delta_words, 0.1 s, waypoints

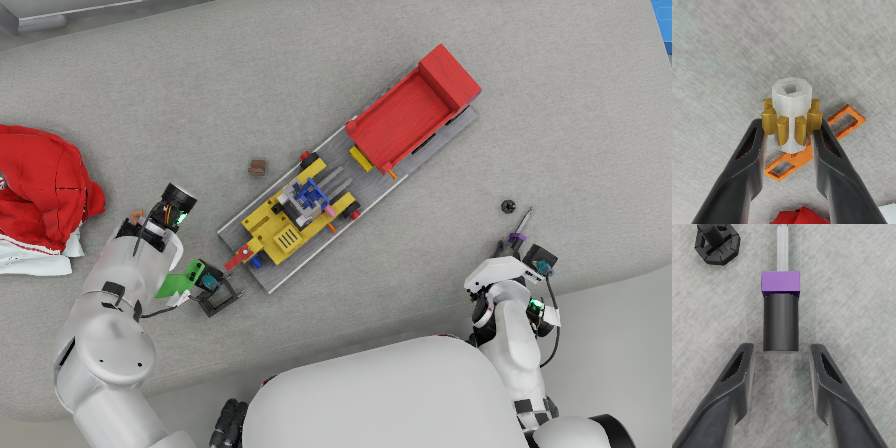R 260 1025 53, 28 68 68, 85 16 -51, 25. L -222 987 58, -1 100 7, -51 5 -86, 21. Camera 1023, 1 100 9, 100 -1 0

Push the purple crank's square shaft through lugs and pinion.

R right 2 down 2 away 3 tipaway 0 open 1 L right 0 tipaway 1 close 21
